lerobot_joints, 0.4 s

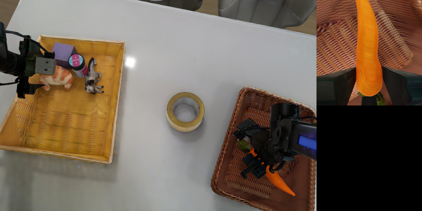R joints -9 123 56 -23 1 -43, 308 -290 70, -1 -1 -100, -60 80 0, 37. L joints 12 159 124 -42 23 107, 542 334 71, 27 -31 -91, 96 -4 29, 70. Camera 147 -26 895, 35 2 -94, 5 -100 0
{"right_j1.pos": -8.9, "right_j2.pos": 122.9, "right_j3.pos": 56.2, "right_j4.pos": -22.8, "right_j5.pos": 0.6, "right_j6.pos": -43.4, "right_grip.pos": 44, "left_j1.pos": 12.4, "left_j2.pos": 159.4, "left_j3.pos": 123.9, "left_j4.pos": -41.8, "left_j5.pos": 22.5, "left_j6.pos": 107.4, "left_grip.pos": 84}

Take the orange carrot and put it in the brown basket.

{"right_j1.pos": -9.1, "right_j2.pos": 129.2, "right_j3.pos": 56.0, "right_j4.pos": -15.8, "right_j5.pos": 0.5, "right_j6.pos": -43.8, "right_grip.pos": 24, "left_j1.pos": 10.7, "left_j2.pos": 164.9, "left_j3.pos": 127.9, "left_j4.pos": -38.8, "left_j5.pos": 21.4, "left_j6.pos": 104.5, "left_grip.pos": 85}
